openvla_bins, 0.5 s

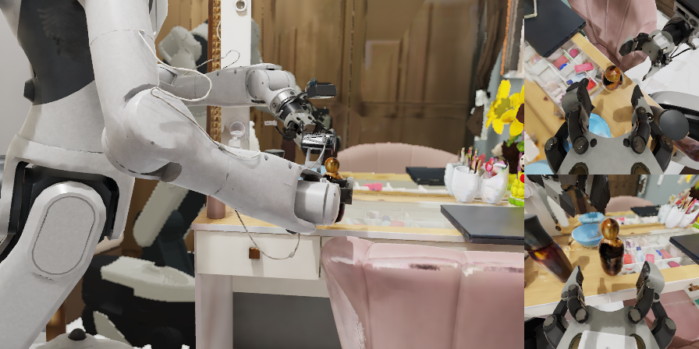R 148 28 1105, 27 -10 96, 96 7 -27, 100. L 140 -63 1188, 49 72 -50, -78 11 -61, 68. Camera 345, 1 -98 -20

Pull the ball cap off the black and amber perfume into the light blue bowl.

133 131 147 128 128 128 211 135 139 120 128 128 128 143
